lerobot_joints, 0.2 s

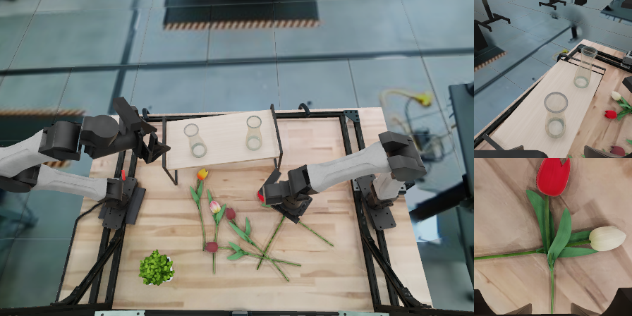R joints -4 102 69 -57 0 43, -63 -188 79, 0 1 -100, 81 -58 -1, 47. L joints 16 53 73 -54 -28 -16, 93 237 331, 55 -69 -48, -79 -62 -1, 74. Camera -302 -28 1035, 43 5 -90, 1 -100 -5
{"right_j1.pos": -4.5, "right_j2.pos": 101.8, "right_j3.pos": 69.5, "right_j4.pos": -57.2, "right_j5.pos": 0.3, "right_j6.pos": 42.6, "right_grip.pos": 64, "left_j1.pos": 15.7, "left_j2.pos": 52.6, "left_j3.pos": 73.5, "left_j4.pos": -53.6, "left_j5.pos": -27.7, "left_j6.pos": -16.4, "left_grip.pos": 100}

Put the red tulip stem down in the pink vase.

{"right_j1.pos": -4.4, "right_j2.pos": 103.3, "right_j3.pos": 67.6, "right_j4.pos": -54.1, "right_j5.pos": 0.2, "right_j6.pos": 41.3, "right_grip.pos": 64, "left_j1.pos": 15.7, "left_j2.pos": 52.7, "left_j3.pos": 73.5, "left_j4.pos": -53.6, "left_j5.pos": -27.7, "left_j6.pos": -16.4, "left_grip.pos": 99}
